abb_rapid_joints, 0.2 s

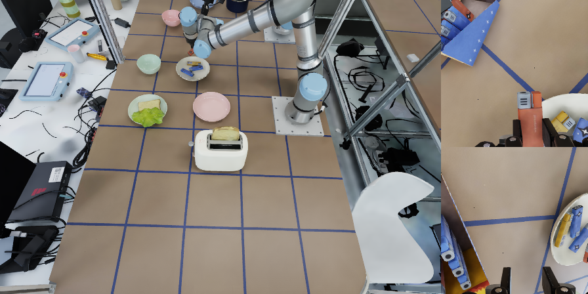R joints 83 -82 122 -144 -61 -188, 543 -171 153, 26 46 -85, -15 89 44, 33. L joints -101 -116 -98 -51 63 124, 574 2 113, -2 -46 -89, -69 64 -32, 24. Camera 456 1138 999, -4 -49 -87, -100 -1 5
T_ROB_R: MoveAbsJ [83.5,-82.5,121.9,-143.7,-60.7,-187.7], vmax, fine, tool0;
T_ROB_R: g_MoveTo 33.2;
T_ROB_L: MoveAbsJ [-100.9,-116.3,-98.0,-51.1,63.1,124.4], vmax, fine, tool0;
T_ROB_L: g_MoveTo 24.3;

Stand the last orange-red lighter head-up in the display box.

T_ROB_R: MoveAbsJ [84.4,-81.6,121.6,-144.9,-56.7,-183.5], vmax, fine, tool0;
T_ROB_R: g_MoveTo 33.5;
T_ROB_L: MoveAbsJ [-100.1,-115.3,-99.8,-49.2,58.6,112.9], vmax, fine, tool0;
T_ROB_L: g_MoveTo 0.0;
